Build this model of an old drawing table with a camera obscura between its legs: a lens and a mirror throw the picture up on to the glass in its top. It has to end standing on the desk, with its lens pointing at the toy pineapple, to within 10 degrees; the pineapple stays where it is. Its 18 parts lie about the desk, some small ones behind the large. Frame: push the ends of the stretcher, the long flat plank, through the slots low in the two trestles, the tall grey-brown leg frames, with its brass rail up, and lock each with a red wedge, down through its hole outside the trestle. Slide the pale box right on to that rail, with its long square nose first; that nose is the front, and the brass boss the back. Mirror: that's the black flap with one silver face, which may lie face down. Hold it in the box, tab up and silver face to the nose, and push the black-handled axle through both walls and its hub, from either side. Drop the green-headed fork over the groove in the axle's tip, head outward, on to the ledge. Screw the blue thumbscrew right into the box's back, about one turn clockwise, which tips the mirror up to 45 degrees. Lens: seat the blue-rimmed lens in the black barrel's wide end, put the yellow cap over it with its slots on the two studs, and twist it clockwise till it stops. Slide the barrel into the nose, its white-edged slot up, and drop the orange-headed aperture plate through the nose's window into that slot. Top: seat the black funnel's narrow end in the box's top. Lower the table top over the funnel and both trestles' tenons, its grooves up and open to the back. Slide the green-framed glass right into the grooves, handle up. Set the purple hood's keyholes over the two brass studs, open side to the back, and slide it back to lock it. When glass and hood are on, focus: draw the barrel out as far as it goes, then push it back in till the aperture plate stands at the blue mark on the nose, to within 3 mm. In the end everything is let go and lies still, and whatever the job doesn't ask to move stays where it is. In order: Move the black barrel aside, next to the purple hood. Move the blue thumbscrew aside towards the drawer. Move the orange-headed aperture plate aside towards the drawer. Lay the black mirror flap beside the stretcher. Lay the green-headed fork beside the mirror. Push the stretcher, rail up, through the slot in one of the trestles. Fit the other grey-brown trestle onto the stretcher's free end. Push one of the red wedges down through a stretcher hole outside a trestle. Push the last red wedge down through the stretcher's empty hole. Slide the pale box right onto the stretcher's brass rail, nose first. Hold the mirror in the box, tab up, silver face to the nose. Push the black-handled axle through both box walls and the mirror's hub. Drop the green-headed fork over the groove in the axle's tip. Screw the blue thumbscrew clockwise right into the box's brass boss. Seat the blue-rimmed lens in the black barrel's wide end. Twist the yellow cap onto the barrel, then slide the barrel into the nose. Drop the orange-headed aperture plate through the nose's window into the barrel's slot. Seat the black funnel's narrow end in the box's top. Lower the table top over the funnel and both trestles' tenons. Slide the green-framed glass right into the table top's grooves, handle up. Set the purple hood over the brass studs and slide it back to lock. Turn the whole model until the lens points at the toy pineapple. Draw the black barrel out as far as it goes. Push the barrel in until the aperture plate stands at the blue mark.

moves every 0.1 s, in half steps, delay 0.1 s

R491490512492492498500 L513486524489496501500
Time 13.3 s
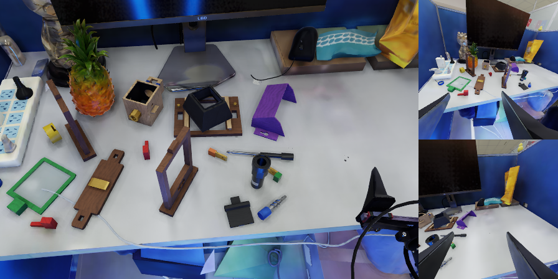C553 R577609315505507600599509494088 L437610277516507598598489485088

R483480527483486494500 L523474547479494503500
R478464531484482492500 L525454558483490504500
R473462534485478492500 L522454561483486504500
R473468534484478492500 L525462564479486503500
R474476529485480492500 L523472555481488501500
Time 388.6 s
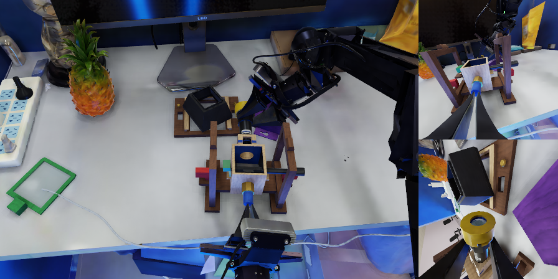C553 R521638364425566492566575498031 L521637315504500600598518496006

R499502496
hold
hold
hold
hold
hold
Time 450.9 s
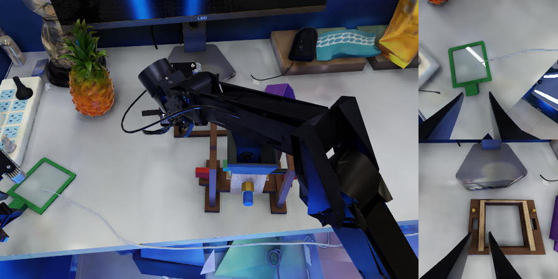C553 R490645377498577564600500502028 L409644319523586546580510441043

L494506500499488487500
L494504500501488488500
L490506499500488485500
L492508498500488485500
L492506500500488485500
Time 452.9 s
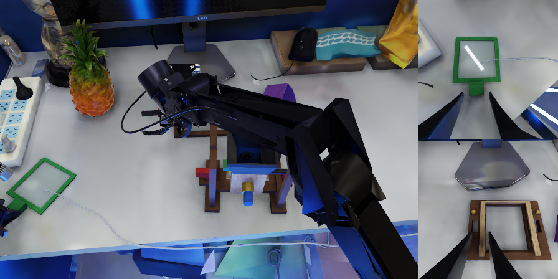C553 R490648380499577564600500502028 L408650321528583549587500451043

R499512510 L503510505
R498514510 L503510505
R496514509 L502512507
R498518510 L504514507
R500516508 L502512507
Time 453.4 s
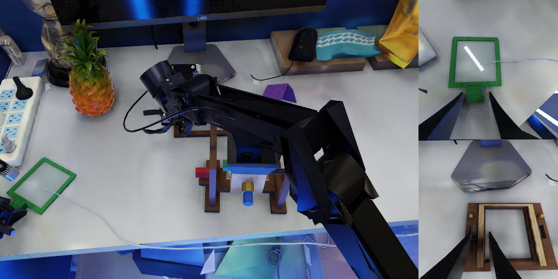C553 R490650382499577564600500501028 L409652322528583549587499451043

R499510506500496502472 L499506504500498502460
R497506503500496502472 L498502501498498501460
R498506501500498502485 L498500501497500503470
R498506500500498500492 L498502501498500501475
R498506500500498500492 L498502500500500502475
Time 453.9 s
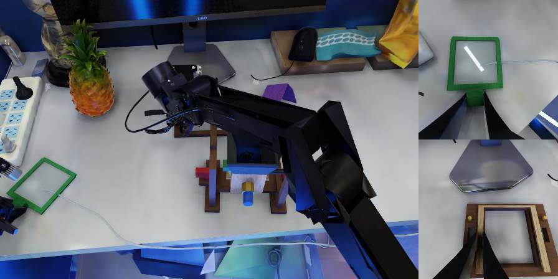C553 R490650382499577564600500502010 L409653323528583548587499451026

R498506500500498500492 L498502500500500502475
R498506500
R499504498
R499504498
R499504498
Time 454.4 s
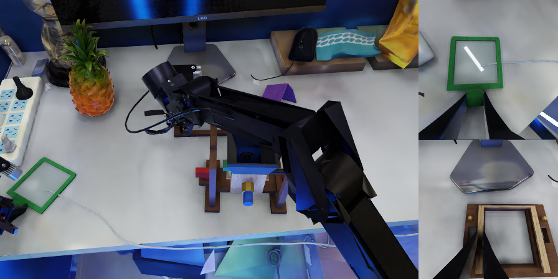C553 R490650383498576565600500502010 L409653323528583549587499451026

R499504498
R500504498
R499504498
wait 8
R500490498 L496488493
R500476498 L493476488
R500464498 L492466483
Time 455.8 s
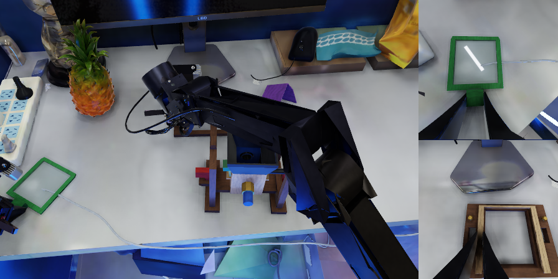C553 R489650382498577563600500503010 L407652321526585547588500452026

R502452500 L495458488
R503454505 L500464498507502498490
R503460511506504501492 L507474506507504496490
R503462513508504502492 L508484508507504496490
R504464516510504502492 L508486508507504496490
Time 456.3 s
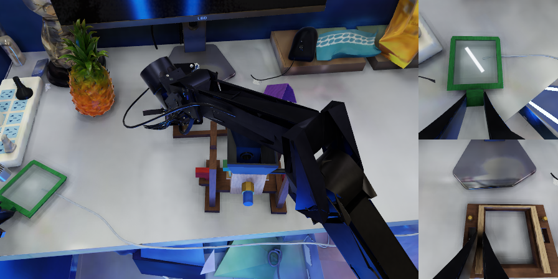C553 R489648381497580560600500505010 L406649319525585546588500453026

R507468514510504501492 L508484510507504496490
R507468514510506501492 L508484510507504496490
R507468514510506501492 L508486510507502496490
R503478511508504500492 L506490508505502497490
R502488507 L503494505
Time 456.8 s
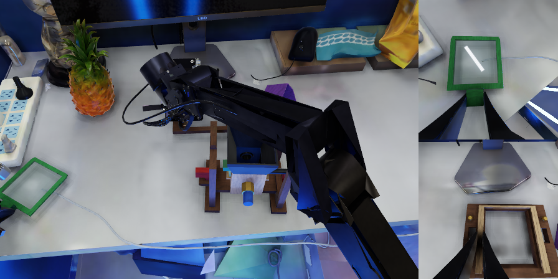C553 R490645382498577563600501503010 L407647320527584548587500451026

R501494502
hold
hold
hold
hold
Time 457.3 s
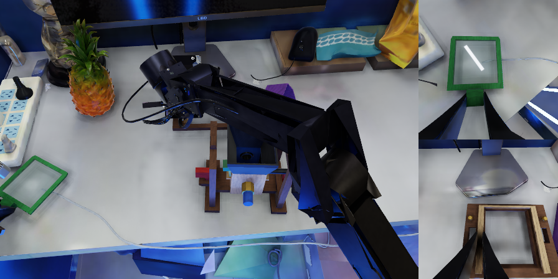C553 R490644382498577564600500503010 L407647320527583548587500451026

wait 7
R502478499499494504491 L527488492498498500490
R505456497498488508492 L553474487496496501490
R503438497499484512492 L568470482493492502490
R502456500500486508492 L543484484493492502490
R501464494498486508492 L537486483493490502490
R501464488496484509492 L544482480495488505490
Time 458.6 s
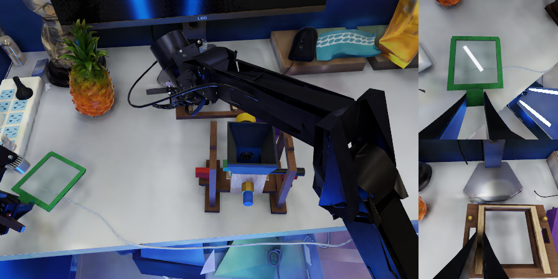C553 R492634382489576564599506510010 L419640318526584547588499453026

R502448486495482511492 L561474478495488505490
R498458491498486508492 L539484485495490503490
R501466488497486505492 L535486484495488503490
R504466483494486507492 L544484480497486505490
R503452478496484509492 L561474480499488504490
